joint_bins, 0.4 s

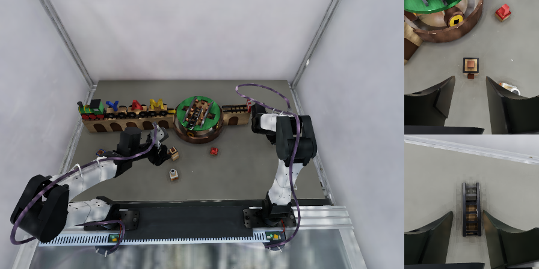R joints 2 109 61 -26 60 71, 364 -420 38, 17 -86 -49, -98 -20 0, 51. L joints -26 67 27 5 25 16, 258 108 93, 48 -71 -51, -83 -56 1, 51. Camera -184 -23 902, 54 -2 -84, -2 -100 2

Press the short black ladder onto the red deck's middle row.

128 128 128 129 128 126 136 128 128 128 128 128 128 155
